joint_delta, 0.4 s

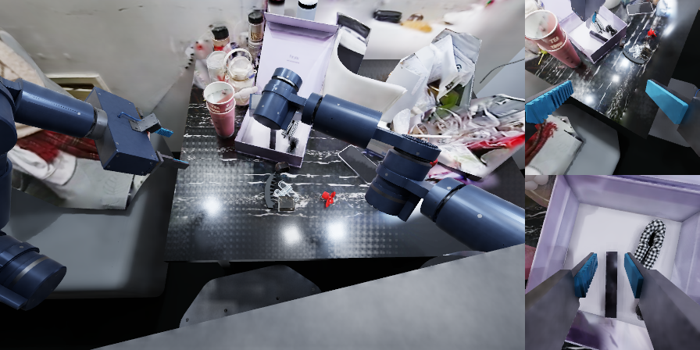R joints 153 -105 24 39 27 -74 -111, 681 -182 76, 44 -8 -90, -26 -96 -5, 32. L joints -125 -97 132 -113 -35 105 6, 500 99 248, 17 -55 -82, -95 -30 0, 91. Torso joints 567. Base. Head -12 62. Camera 152 -16 705, 47 -12 -88, -21 -98 2

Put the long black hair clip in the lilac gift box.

R511500518527496465497504 B500500500 E500500
